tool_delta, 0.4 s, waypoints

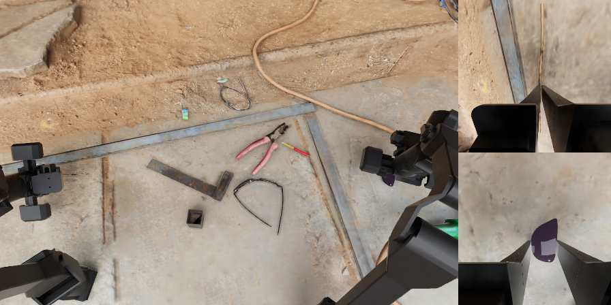R 425 714 270, 8 99 12, 95 -4 -31, 29. L -479 707 265, -5 86 51, 7 51 -86, 1. Camera 732, 0 90 43, 100 0 0

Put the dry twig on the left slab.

R499499504500500500471 L501501502499500500499
